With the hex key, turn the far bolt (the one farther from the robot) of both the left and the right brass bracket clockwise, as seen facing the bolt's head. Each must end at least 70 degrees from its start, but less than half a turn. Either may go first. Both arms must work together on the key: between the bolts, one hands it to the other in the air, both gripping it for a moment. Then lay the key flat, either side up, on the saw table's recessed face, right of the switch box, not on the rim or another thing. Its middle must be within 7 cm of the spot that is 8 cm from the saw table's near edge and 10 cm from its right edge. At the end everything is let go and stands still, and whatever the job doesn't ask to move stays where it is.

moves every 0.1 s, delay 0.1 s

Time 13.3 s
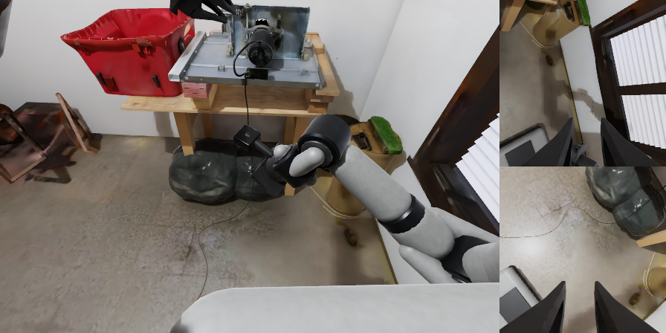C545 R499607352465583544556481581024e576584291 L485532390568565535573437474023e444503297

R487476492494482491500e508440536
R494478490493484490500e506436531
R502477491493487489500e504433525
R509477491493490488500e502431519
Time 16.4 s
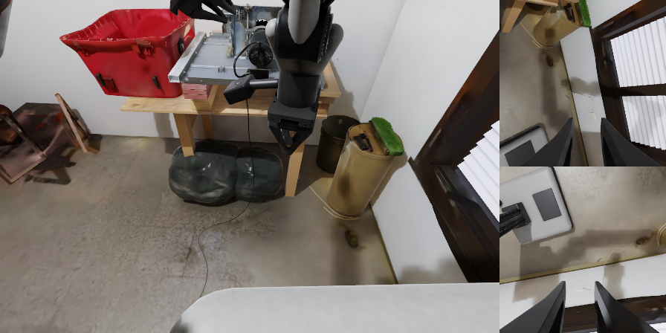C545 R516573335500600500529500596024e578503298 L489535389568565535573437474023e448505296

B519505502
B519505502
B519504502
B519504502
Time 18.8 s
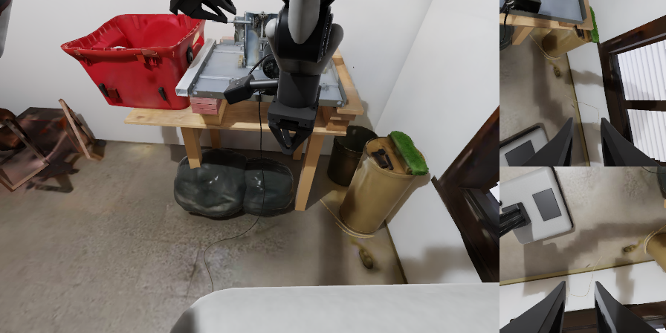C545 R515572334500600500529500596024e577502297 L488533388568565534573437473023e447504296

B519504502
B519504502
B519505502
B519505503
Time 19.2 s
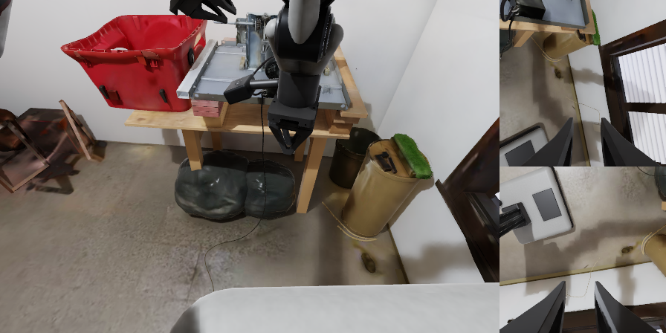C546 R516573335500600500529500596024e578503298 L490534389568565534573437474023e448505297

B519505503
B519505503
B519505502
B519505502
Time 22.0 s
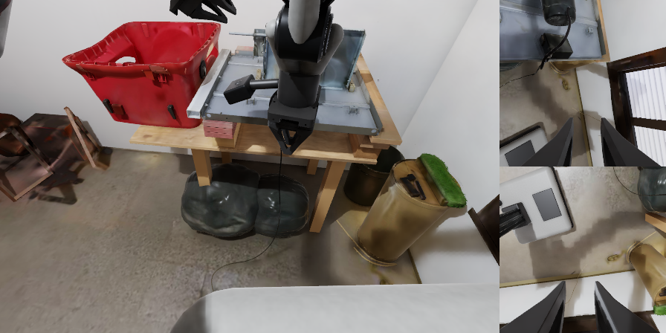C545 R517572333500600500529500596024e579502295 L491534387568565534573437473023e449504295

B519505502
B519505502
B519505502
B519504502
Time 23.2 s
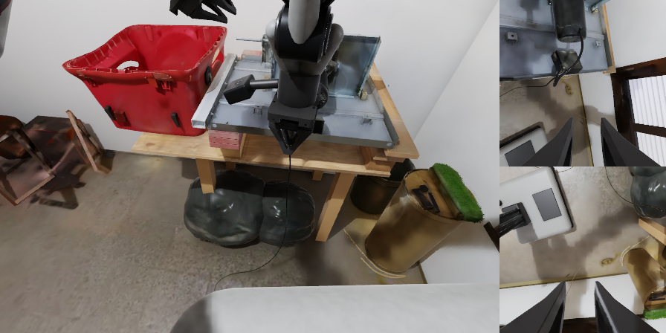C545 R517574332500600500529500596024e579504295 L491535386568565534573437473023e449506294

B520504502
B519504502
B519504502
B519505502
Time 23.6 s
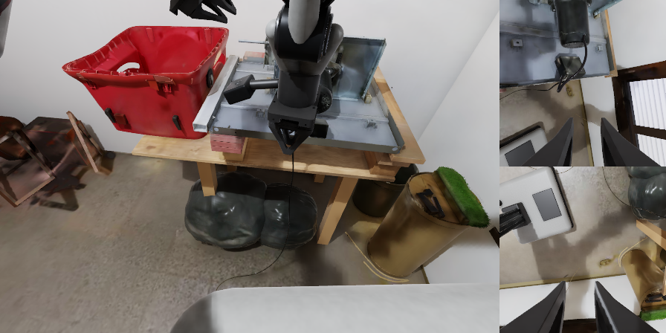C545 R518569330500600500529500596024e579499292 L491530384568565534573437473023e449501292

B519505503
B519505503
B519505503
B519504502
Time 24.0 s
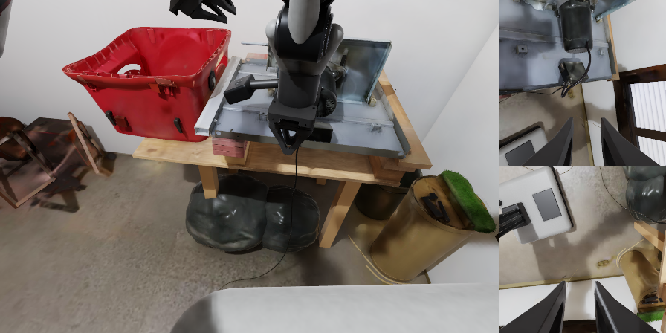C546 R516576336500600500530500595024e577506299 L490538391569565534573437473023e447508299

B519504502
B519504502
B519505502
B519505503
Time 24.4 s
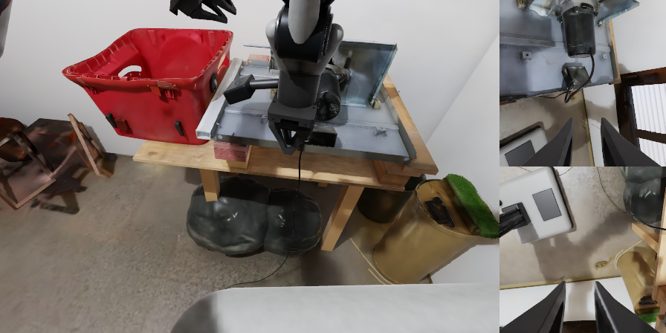C545 R519573334500600500530500595024e580503296 L493535388568565534573437473023e450505296

B519505503
B519505502
B519504502
B519504502
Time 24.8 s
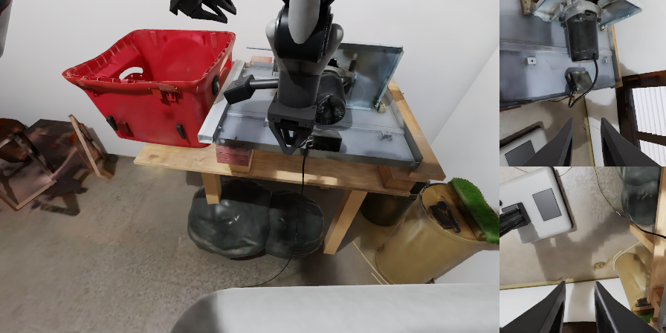C546 R515573333500600500530500595024e576502295 L489534387569565534573437473023e446505295

B519504502
B519505503
B519505503
B519505502
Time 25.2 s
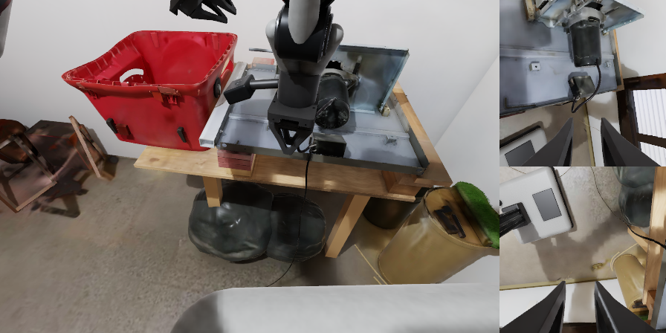C545 R518574333500600500529500596024e579504296 L491535387568565534573437473023e450506295

B519505502
B519505502
B519505503
B519504503
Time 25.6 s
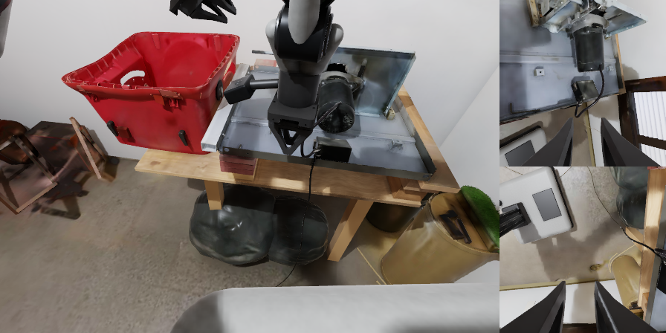C545 R518573334500600500530500596024e580503296 L492535388568565534573437473023e450505296

B520504502
B520504502
B520505502
B519505502
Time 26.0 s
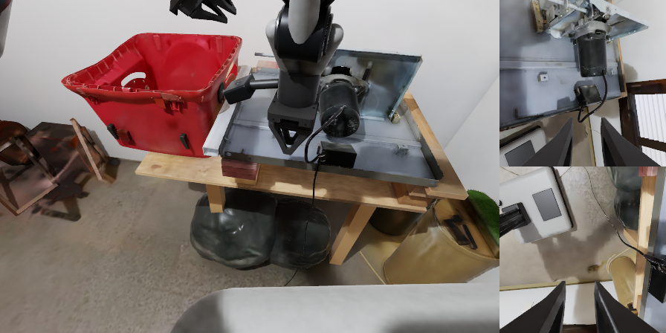C545 R518571333500600500529500596024e579501296 L491533387568565534573437473023e449503295

B519505503
B519505502
B519504503
B519504503
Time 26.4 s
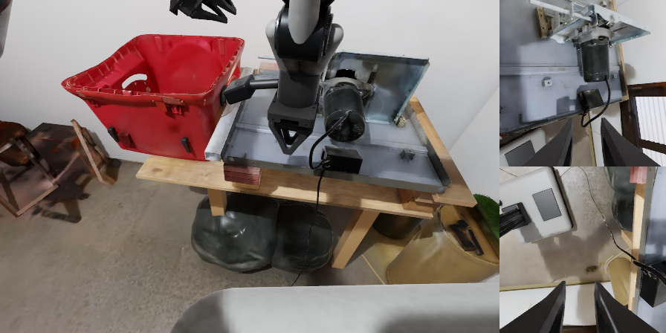C545 R516573333500600500529500596024e578503296 L490534387568565534573437474023e448505294

B519504502
B519505502
B519505502
B519505503
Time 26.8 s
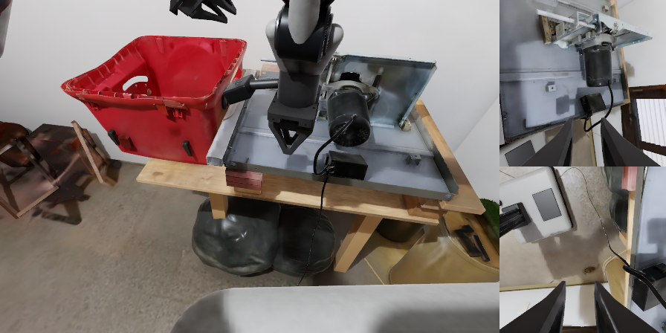C545 R517574335500600500530500595024e579504297 L491535389568565534573437473023e449506297

B519505503
B519504502
B519504502
B519504502
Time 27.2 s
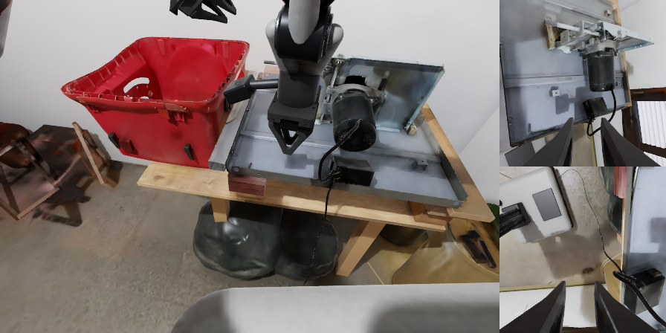C546 R519575336500600500529500596024e581505299 L492536390568565535573437474023e451507297

B519505503
B519505503
B519505503
B519505502
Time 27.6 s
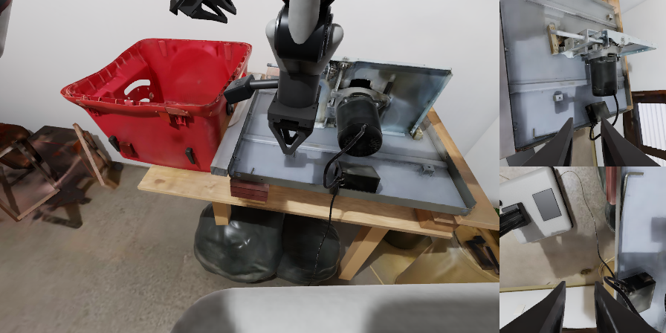C546 R518569331500600500529500596024e580498294 L492530385568565535573437474023e450501292

B519504502
B519504502
B519504503
B519505503
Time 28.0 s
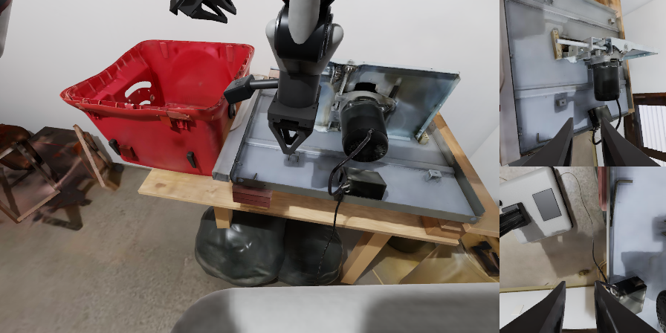C545 R515573333500600500530500595024e577503296 L489534388569565534573437473023e447505296

B519505502
B515504502
B510502501
B505501501
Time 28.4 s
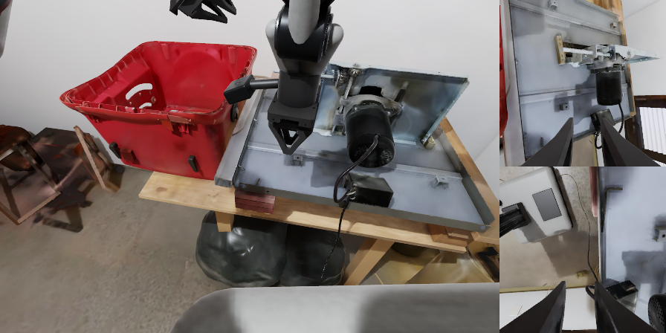C545 R516574336500600500529500596024e578504298 L490535390568565534573437473023e448506298

hold
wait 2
R496507510498501502488
R491515520495502504488
R490522524493501505493
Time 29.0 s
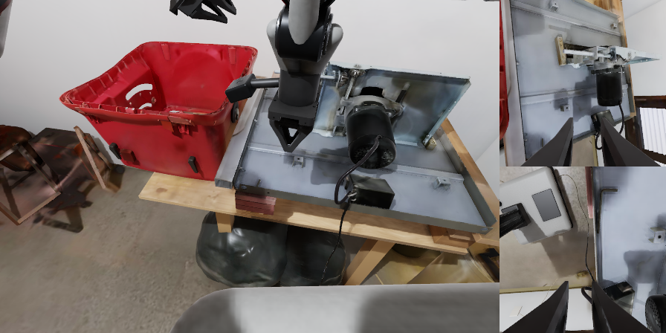C545 R517572338500600500530500595019e578501299 L491533391568565534573437473023e448503298

R489522520493498505500e482498505
R493521519493497504500e480494503
R496517520494496502500
R498519519494495501500
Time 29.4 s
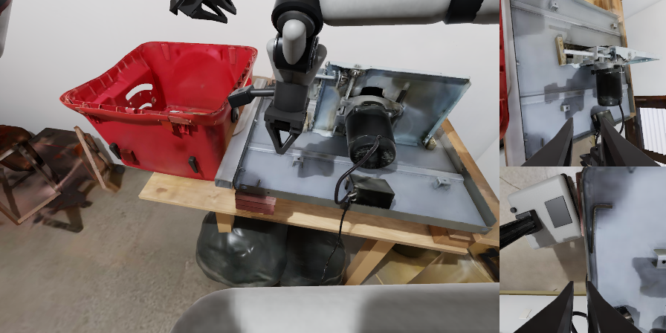C545 R515582349493599488530514594011e572505303 L491533391568565534573437473023e448503298

R502526513492495499500
R501520506494497499500
R497517499497498500500
R495517496
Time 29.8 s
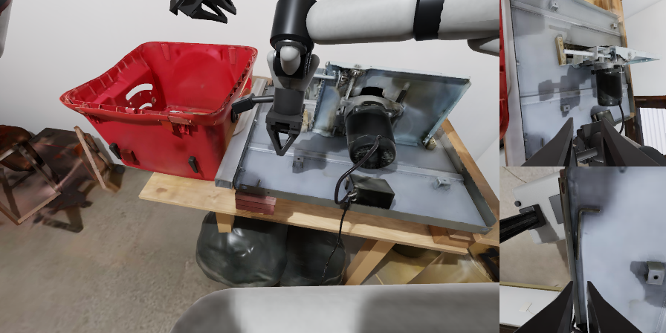C545 R516590354494598480526521594011e567508306 L491533391568565534573437473023e448503298

R496517496
R497515497499498500500
R498512498
R497510497
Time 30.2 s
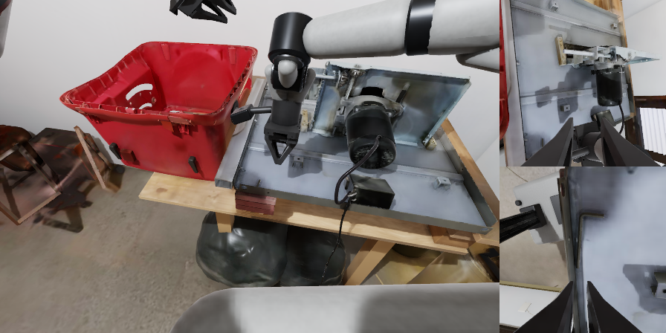C545 R515596353495598479525522594011e567511307 L491533391568565534573437473023e448503298

R498508499
R499508499
R498508498
R498508498
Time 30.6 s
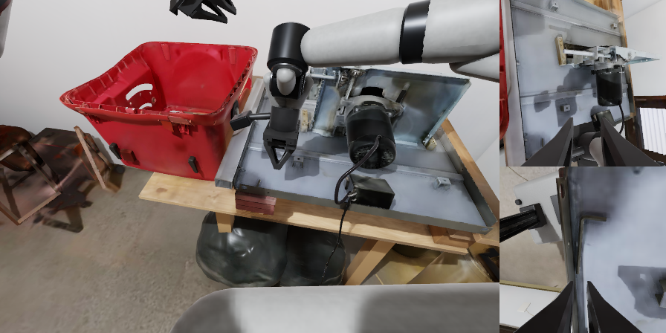C545 R515599352495598478524522594011e567513308 L491533391568565534573437473023e448503298

R498505499
R498502499
R497501499
R497500499
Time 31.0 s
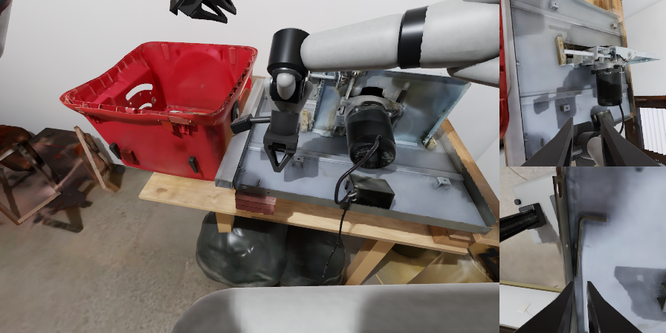C545 R515601352495598478524522594011e567514308 L491533391568565534573437473023e448503298

R497500499
R498500500
hold
hold
hold
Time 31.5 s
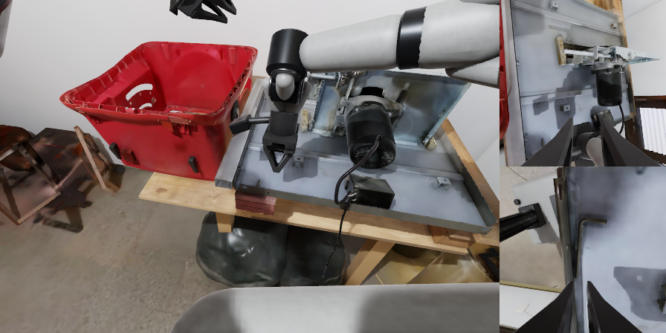C545 R515601352495598479524522595011e567514309 L491533391568565534573437473023e448503298

hold
R498509498
R496517496
R496518494
R498514494
R500510497
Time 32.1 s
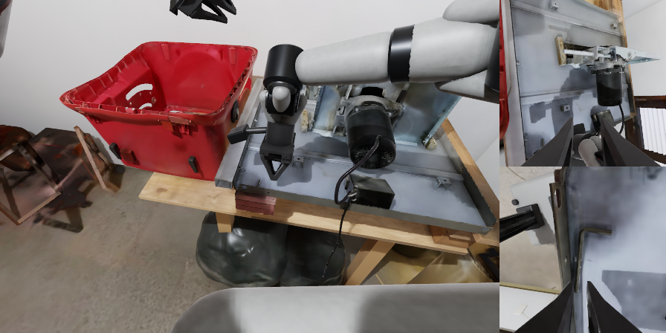C545 R514607351495598479523521595011e567518310 L491533391568565534573437473023e448503298

R499509497
R499508497
R499507497
R501506498
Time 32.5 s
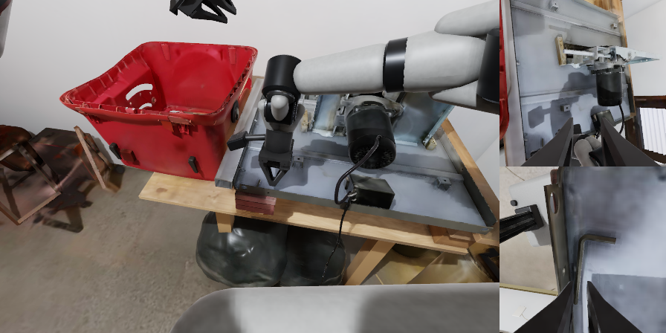C545 R513611350495598479523521595011e567521311 L491533391568565534573437473023e448503298

R501506498
R501506498
R500503498
hold
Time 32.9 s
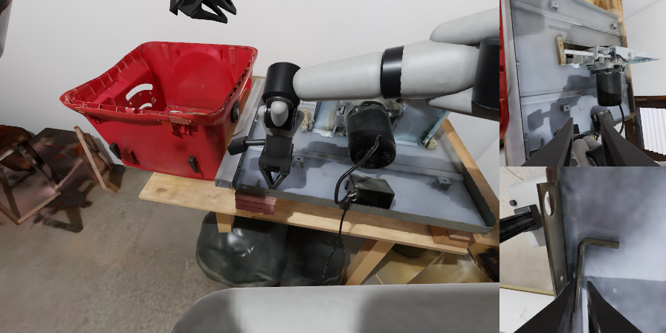C545 R513614349495598479523522595011e567523311 L491533391568565534573437473023e448503298

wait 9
R500501500
R500504499
R500504499
R499504499
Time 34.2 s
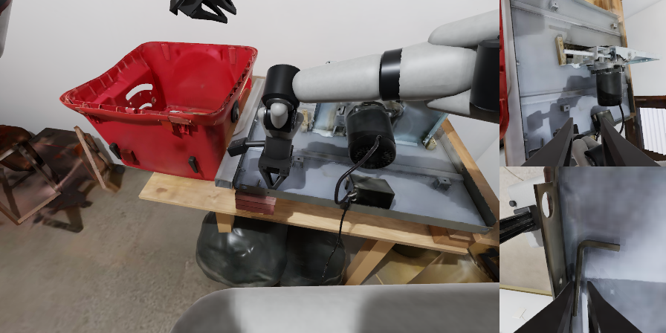C545 R513615349495598479523521595011e567523311 L491533391568565534573437473023e448503298

R500502499
hold
hold
hold
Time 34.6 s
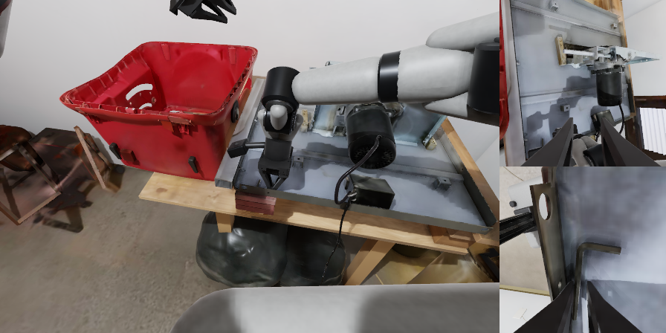C545 R513615349495598479524522595011e567524311 L491533391568565534573437473023e448503298

R500501500503500499500
R501502501506500498500
R501501501508500497500
R502502502510500497500
R503503503511501497500
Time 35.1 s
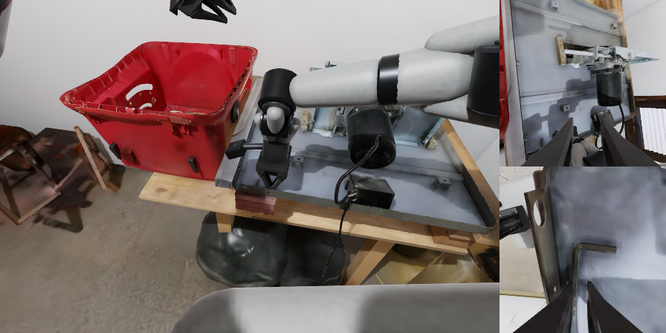C545 R512616351498599490524511597011e567525312 L491533391568565534573437473023e448503298

R504503503510501497500
R504503501505501498500
R504503499
R504503497
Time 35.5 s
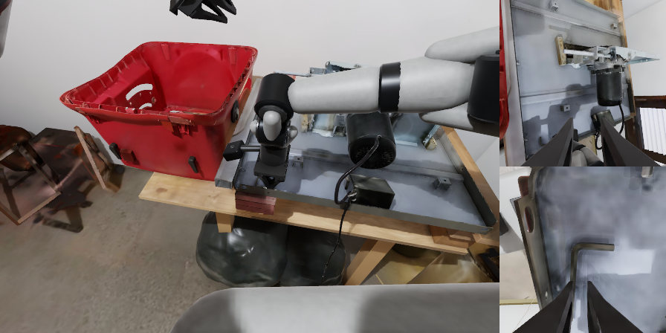C545 R512615352500600502524498597011e569527312 L491533391568565534573437473023e448503298

R504503497
R504503497
R504503497
R504503497
R504503498
R504503498
R503503497
R503503497
R504503497
R503503497
R504501497
R504498497
R503498497
R502498496499502500500
R500498496499503500500
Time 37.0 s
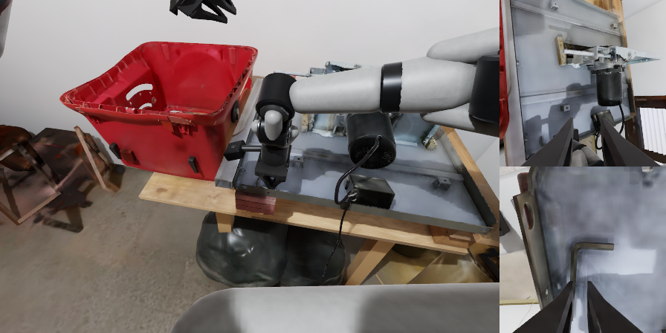C545 R513615352500600501525499597011e569527312 L491533391568565534573437473023e448503298

R499499497499503500500e497496500
R499501499e495494500
R499502504
R498502504
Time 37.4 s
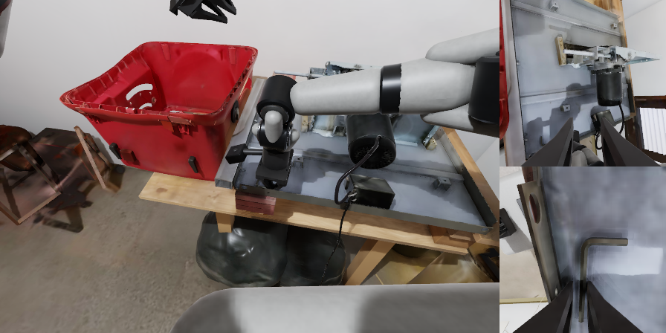C545 R514617349501600498529501596011e569527312 L491533391568565534573437473023e448503298

R498503504
R498502504
R498502504
R498502504
R498502504
R498502504
R498502504
R498502504
R498502504
R498502504
R498502504
R498502504
R498502504
R498502504
R498502504502499500490
R498502504502499500490
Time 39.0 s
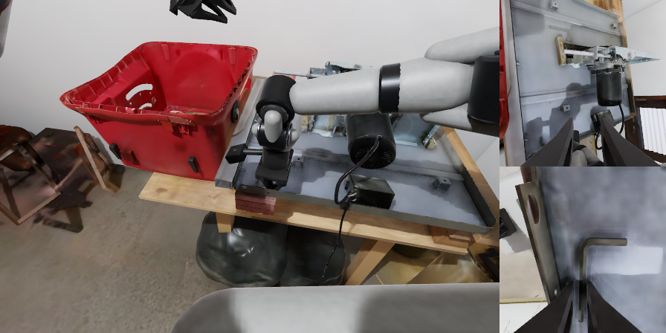C545 R514617350501600499529501596008e569527312 L491533391568565534573437473023e448503298

R497502501
R497502501
R497502501
R497502501
R497502501
R497502501
R497502501
R496490502
R495478503502498501497
R496464503
R497457504
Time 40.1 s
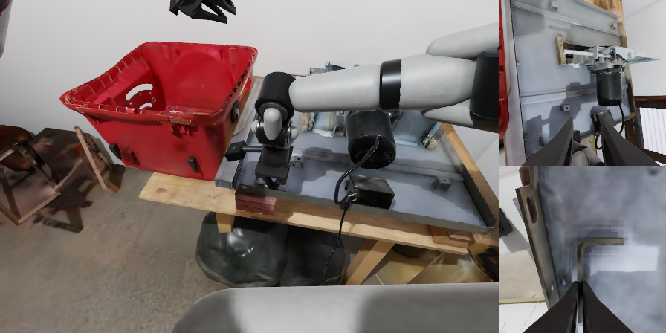C545 R513613350501600500527499596004e569525311 L491533391568565534573437473023e448503298

R501458505
R511469512502501505497e512471487 L500500501
R519477520503500510497e523476484
R522484520504501508497
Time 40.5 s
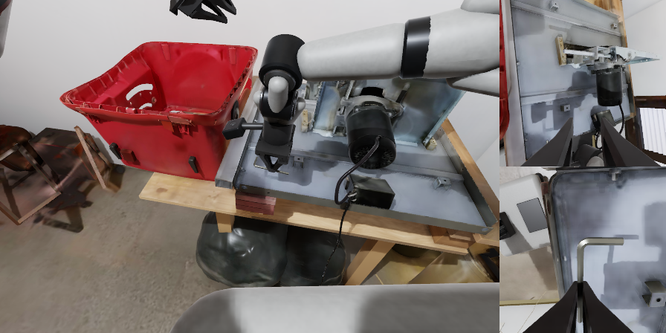C545 R513601353495600502527499596004e571516308 L490533391568565534573437473023e448503298

R520488523505500509497 L501501501
R511491524505497513497 L501502501e504495498
R506484528506496514497 L501502501501500500500e504495498
R500478529507497514497 L500501502
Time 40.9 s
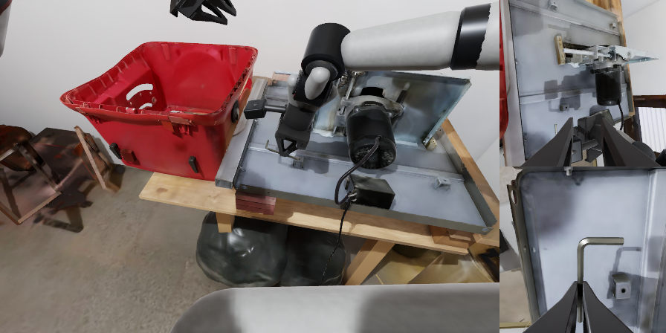C545 R520597363480598507525498597004e580513304 L490534391569565533573437473023e449503298

R495482519505498509497 L501496502
R492480516505497508497 L501498501
R488477518505496510497 L501499502500500501500
R490475521506497509497 L501498502
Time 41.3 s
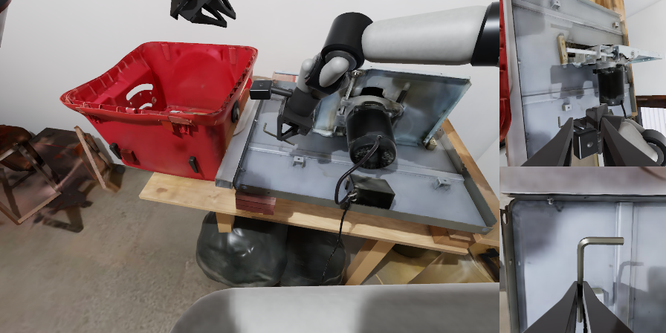C545 R516591370465593513522495597004e584513302 L490535391568565534573437473023e449502298

R490473520506497508497 L502499502
R486470518506495509497 L502500500
R486469519507495510497 L502500500
R488469517507496509497 L501500501
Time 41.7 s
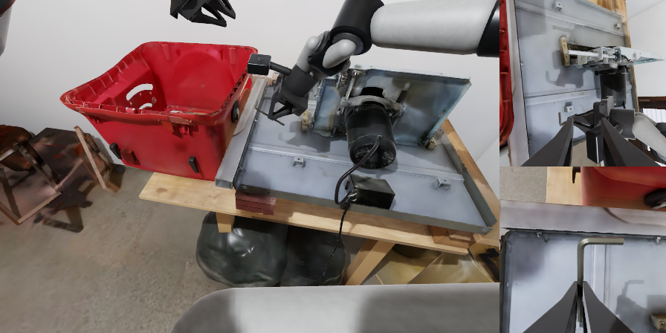C545 R511580378453586518518489598004e585513302 L490535392567565535574438473023e450502298

R489469516506496509497 L501501501500499500500
R489468516507496509497 L502501501
R489465515508495508497
R490466513507495508497 L500499502
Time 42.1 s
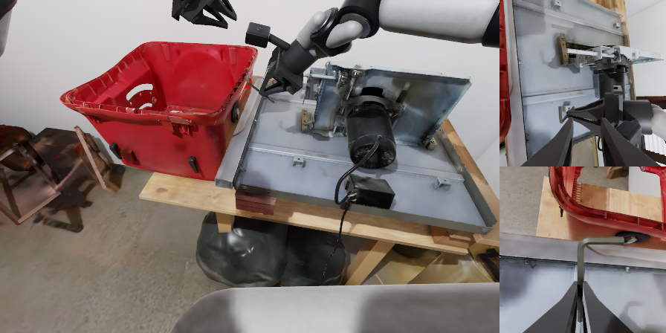C545 R505569384441577523514482597004e585513302 L491535391568565534573437474023e450503298

R491467513507496507497 L499498502
R494478508504497505497 L499499502
R495483504503497504497
R496482505504497504497 Le504495499
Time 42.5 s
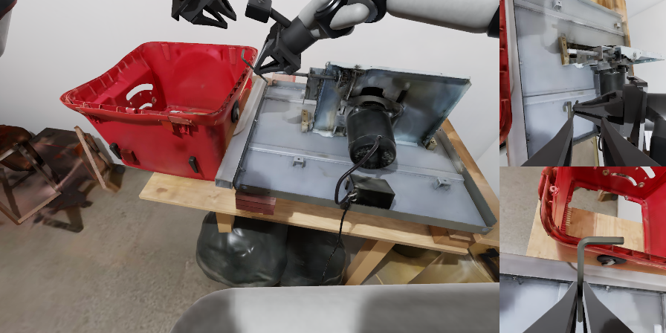C545 R502559388433570525512477596004e585513303 L491535391568565534574438474023e450502298

R496480505504497503497 Le504495499
R497482504504497502497 L501497500
R497485503503498502497 L502497499
R497486502503498502497 L501498499
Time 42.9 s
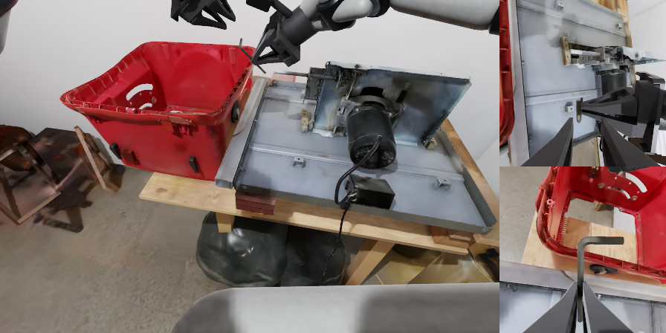C545 R501554390429566526511473596004e585513303 L490536392567566535574438474023e451502298

R497487502502498502497 L501498500
R497488502502498502497
R498488503502498502497
R497490502502498501497
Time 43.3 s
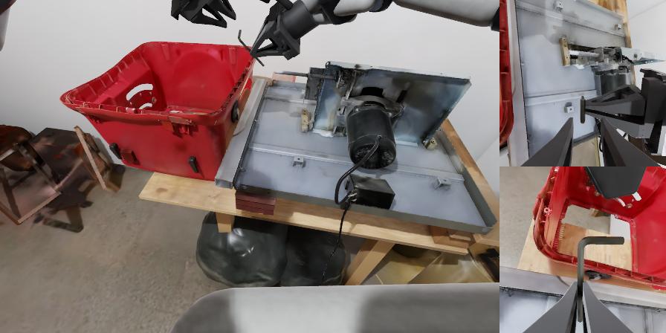C545 R500550391427563527510471595004e585513303 L490535392567566535574438474023e451502298

R498493501
R497494499
R497494499
R497495499
R497495499
R497495499
R498495499
